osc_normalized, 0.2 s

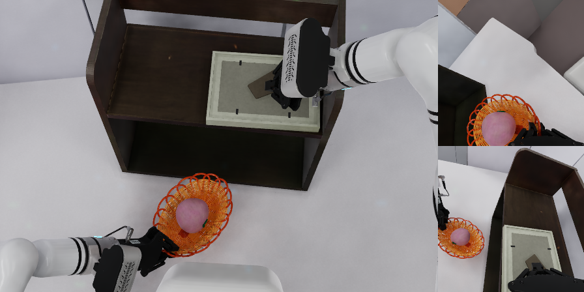R 463 -114 337, 36 47 -81, 93 -13 33, 0. L 265 70 100, 19 -68 -71, -71 41 -58, 7. Camera -3 1 1094, 43 -3 -90, -6 -100 0

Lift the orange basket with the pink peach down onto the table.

[0.140, -0.006, -0.002, -0.086, -0.077, -0.033, 1.00, -0.004, -0.015, -0.157, 0.003, -0.001, -0.004, 1.00]
